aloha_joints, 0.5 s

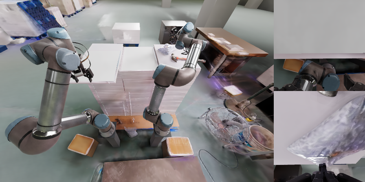R joints 61 -74 63 -119 -66 -21, 757 -426 124, 73 5 -68, -3 100 4, 1. L joints 64 -128 82 -44 -90 154, 155 348 104, 0 1 -100, 0 -100 -1, 88. Camera -340 -4 567, 66 -2 -75, -2 -100 1
[1.113, -2.242, 1.433, -0.770, -1.565, 2.695, 1.00, 1.057, -1.300, 1.098, -2.084, -1.156, -0.362, 0.01]

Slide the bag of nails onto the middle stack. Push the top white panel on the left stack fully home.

[1.113, -2.242, 1.433, -0.770, -1.565, 2.695, 1.00, 1.043, -1.238, 1.059, -2.175, -1.176, -0.352, 0.00]
